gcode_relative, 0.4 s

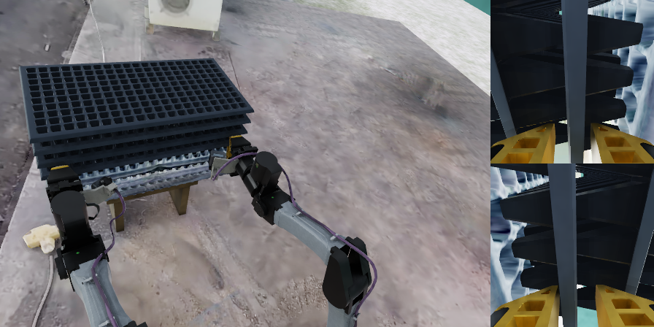R 566 -15 358, 96 27 3, -3 -1 100, 21. L 439 413 356, 95 30 2, 1 1 -100, 20. Camera -130 225 978, 67 -29 -68, -19 -96 22

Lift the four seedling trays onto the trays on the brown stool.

T1 G91 G1 X-0.8 Y-0.4 Z-0.3 A0.0 B0.0 C0.0 S22.4
T2 G91 G1 X0.7 Y-0.8 Z0.6 A0.0 B0.2 C0.1 S22.0
